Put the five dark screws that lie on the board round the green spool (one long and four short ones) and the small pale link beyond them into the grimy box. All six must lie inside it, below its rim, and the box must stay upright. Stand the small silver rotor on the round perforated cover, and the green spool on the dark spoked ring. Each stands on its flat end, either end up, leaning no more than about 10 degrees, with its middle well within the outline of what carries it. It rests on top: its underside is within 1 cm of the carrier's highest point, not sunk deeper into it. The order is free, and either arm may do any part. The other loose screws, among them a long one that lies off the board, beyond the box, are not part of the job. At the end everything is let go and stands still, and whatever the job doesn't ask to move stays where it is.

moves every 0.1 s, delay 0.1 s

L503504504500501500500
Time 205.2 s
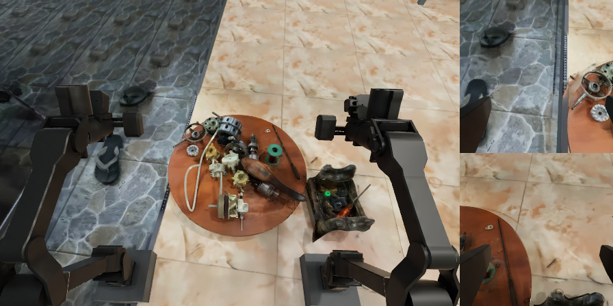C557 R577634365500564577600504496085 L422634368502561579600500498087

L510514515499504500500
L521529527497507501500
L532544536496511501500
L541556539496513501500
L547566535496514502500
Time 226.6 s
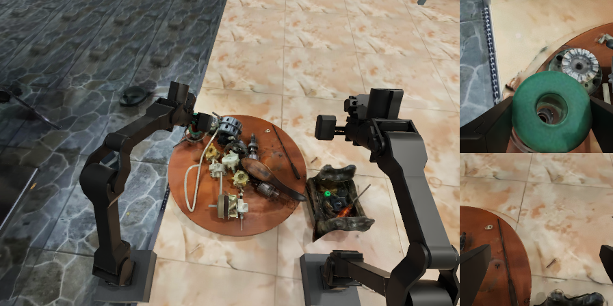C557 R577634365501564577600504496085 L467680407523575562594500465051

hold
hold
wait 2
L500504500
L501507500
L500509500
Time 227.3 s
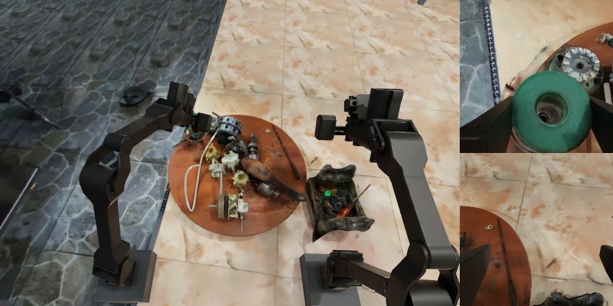C557 R577634365501564577600504496085 L466681407522575562594500466051

L500509500
L500509500
L501509501
L501506500500500500519
L500503500500500500519
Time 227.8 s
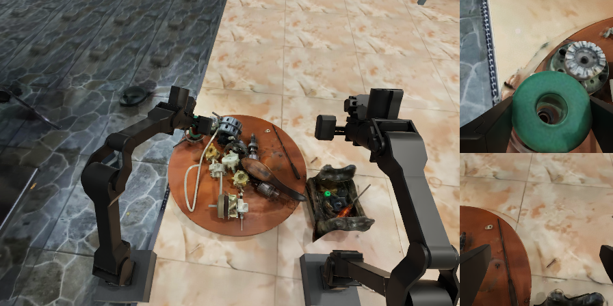C557 R577634365501564577600504496085 L467684408523575562594500465055

L499501500500500500511
hold
hold
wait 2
L499497496
L497491492
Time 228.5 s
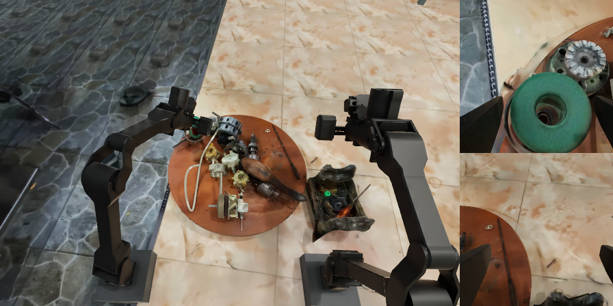C557 R577634365501564577600504496085 L466684407523575562594500465069

L497489491
L497489491
L497489491
L497489491
L498493495
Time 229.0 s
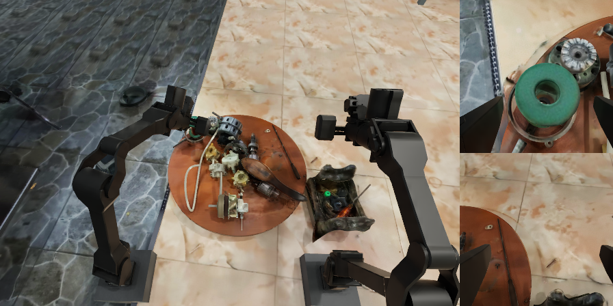C557 R577634365501564577600504496085 L465679403523575562594500465069

L499498498
hold
hold
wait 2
L496495500
L486483495501497500500
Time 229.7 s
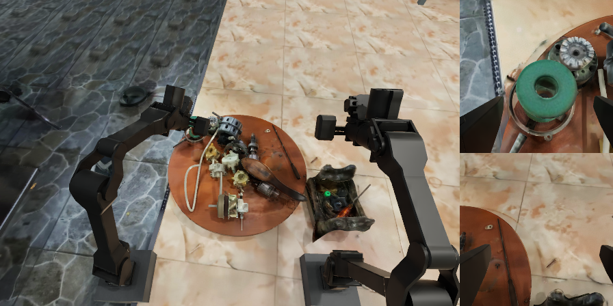C557 R577634365501564577600504496085 L465678402523575562594500466069

L470465489503494499500
L458452480504492498500
L450445472505490498500
L446444463506489498500
L447446455507489499500
